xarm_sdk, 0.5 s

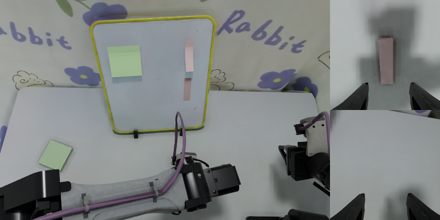R 194 -306 155, 58 10 -81, 18 -98 1, 43. L 88 -35 64, 0 0 -100, -6 -100 0, 43. Camera 53 7 728, 38 1 -92, 2 -100 0
right.set_servo_cartesian([194.5, -305.7, 154.9, 179.3, -36.1, 10.8])
right.set_gripper_position(412)
left.set_servo_cartesian([87.8, -35.5, 63.9, -179.8, 0.1, -3.5])
left.set_gripper_position(412)

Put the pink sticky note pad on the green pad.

right.set_servo_cartesian([194.5, -305.9, 154.9, 179.3, -36.1, 10.9])
right.set_gripper_position(415)
left.set_servo_cartesian([89.7, -34.0, 32.8, -179.8, 0.1, -1.9])
left.set_gripper_position(401)
